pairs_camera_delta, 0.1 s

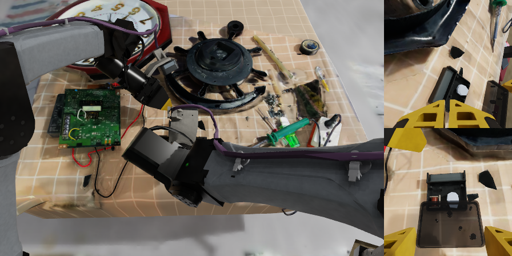R -27 32 543, -6 -28 96, 100 4 7, 55. L -64 -59 591, 71 52 48, 38 29 -88, 0. Camera 550, 0 -49 -87

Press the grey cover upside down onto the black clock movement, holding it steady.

R: position x=+3 y=-4 z=+6 rotation rx=+2.4 ry=+4.3 rz=-1.5 grip=-5 | L: position x=+0 y=+14 z=-1 rotation rx=-5.0 ry=-1.0 rz=+3.5
